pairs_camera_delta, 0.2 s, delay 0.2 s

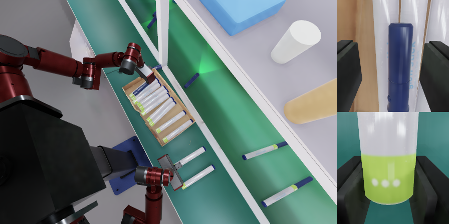R 21 293 839, 10 22 97, 50 83 -24, 25. L -134 -197 945, 3 25 97, 69 70 -20, 39. Camera 940, 2 -29 -96

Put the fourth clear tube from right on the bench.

R: position x=+0 y=+4 z=+11 rotation rx=-0.1 ry=-0.1 rz=+0.0 grip=-11 | L: position x=+0 y=+0 z=+0 grip=-1
